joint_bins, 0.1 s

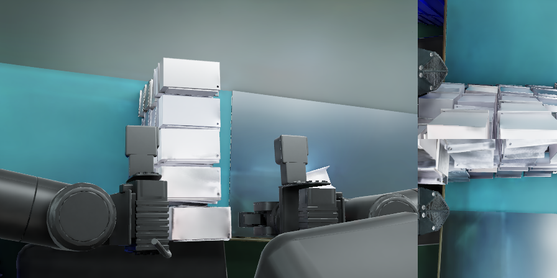R joints -59 -63 111 -150 -126 -10 -77, 148 -136 85, 2 5 -100, -7 -100 -5, 0. L joints -69 48 -117 -145 135 -11 78, 164 81 85, 1 -5 -100, -5 -100 5, 0. Camera 146 206 967, 16 -30 -94, -6 -96 29

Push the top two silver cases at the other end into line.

129 134 127 130 127 124 125 0 128 126 128 129 129 126 128 0
